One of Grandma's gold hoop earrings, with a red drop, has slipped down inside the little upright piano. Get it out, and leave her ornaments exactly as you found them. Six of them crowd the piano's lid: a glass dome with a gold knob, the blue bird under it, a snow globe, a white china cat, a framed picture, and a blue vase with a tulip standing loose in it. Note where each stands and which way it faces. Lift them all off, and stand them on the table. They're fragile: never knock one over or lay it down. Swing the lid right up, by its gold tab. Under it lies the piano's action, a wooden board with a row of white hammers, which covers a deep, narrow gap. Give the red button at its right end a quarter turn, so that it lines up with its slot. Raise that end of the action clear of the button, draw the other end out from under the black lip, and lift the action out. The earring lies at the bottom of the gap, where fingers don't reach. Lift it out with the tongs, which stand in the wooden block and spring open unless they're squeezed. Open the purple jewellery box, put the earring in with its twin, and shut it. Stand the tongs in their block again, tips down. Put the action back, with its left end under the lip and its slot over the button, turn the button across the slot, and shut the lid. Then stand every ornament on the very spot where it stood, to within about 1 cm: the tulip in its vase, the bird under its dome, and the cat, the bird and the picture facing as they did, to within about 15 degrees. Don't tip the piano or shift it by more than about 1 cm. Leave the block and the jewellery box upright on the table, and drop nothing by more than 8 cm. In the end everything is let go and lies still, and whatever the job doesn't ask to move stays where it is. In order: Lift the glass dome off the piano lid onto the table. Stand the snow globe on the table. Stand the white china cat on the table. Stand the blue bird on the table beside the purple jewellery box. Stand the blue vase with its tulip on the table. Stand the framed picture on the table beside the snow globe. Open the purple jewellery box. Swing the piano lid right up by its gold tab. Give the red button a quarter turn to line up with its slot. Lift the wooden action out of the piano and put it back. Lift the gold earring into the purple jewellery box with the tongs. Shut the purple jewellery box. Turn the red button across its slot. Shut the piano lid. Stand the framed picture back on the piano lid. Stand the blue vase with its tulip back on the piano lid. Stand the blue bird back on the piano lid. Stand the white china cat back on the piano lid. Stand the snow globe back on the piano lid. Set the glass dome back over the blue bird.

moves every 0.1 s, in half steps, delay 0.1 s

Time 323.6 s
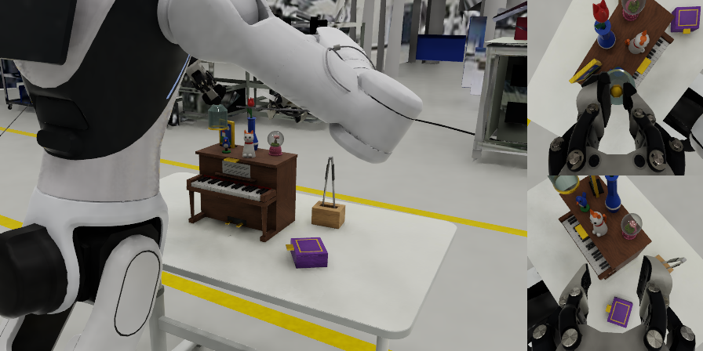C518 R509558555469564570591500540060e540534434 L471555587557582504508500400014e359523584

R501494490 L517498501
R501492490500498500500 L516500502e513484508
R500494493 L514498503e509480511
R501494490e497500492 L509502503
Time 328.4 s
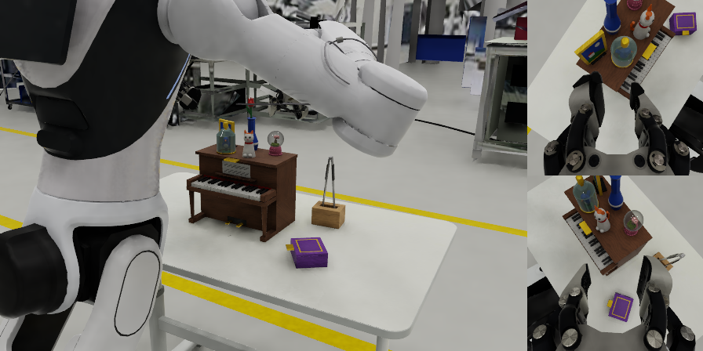C518 R510555551468564570591500541060e540531430 L454557589572569505507500400031e331510573

L479496501501498497500
L483494499
L483494499501500497500
L484494498500500496500
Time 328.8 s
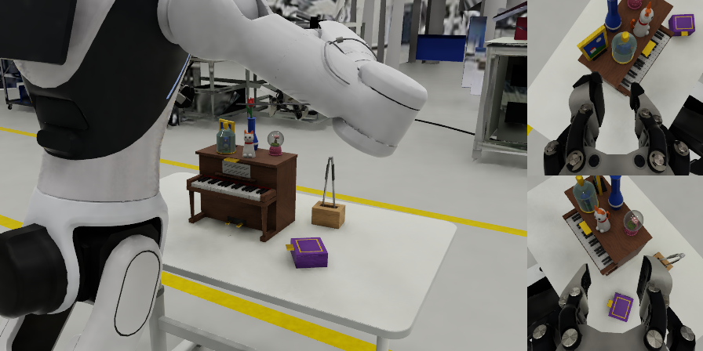C518 R510555551468564570591500541060e540531430 L451556589574567506507500400031e327506570

L484494501
L484494501501498497500
L491496501
L494500502
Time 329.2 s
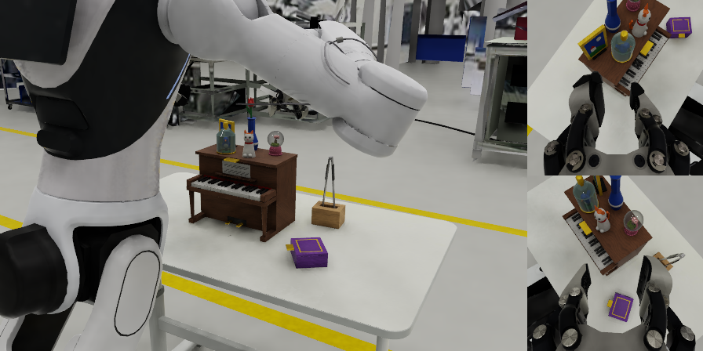C518 R510555551468564570591500541060e540531430 L448555589576565506508500400031e324503567

hold
hold
hold
hold
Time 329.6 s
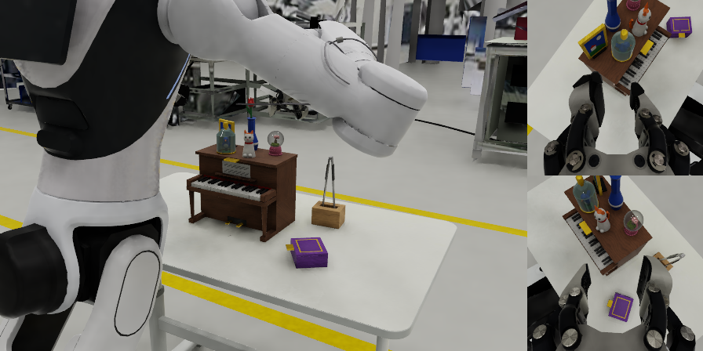C518 R510555551468564570591500541060e540531430 L448555589576565506508500400031e324502567

hold
hold
hold
hold
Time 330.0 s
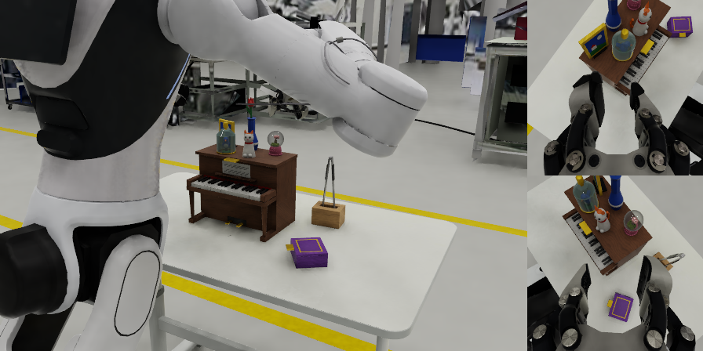C518 R510555551468564570591500541060e540531430 L448555589576565506508500400031e324502567

hold
hold
hold
hold
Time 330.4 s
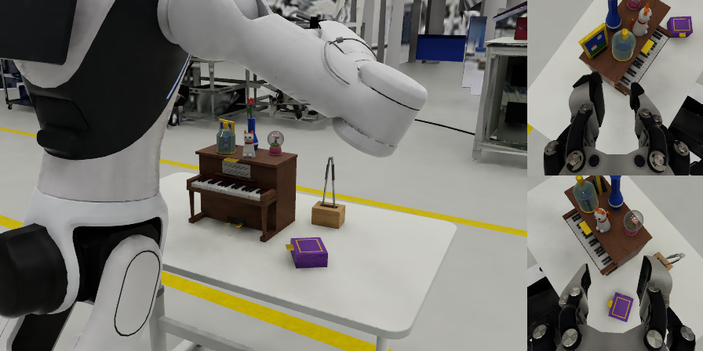C518 R510555551468564570591500541060e540531430 L448555589576565506508500400031e324502567

done
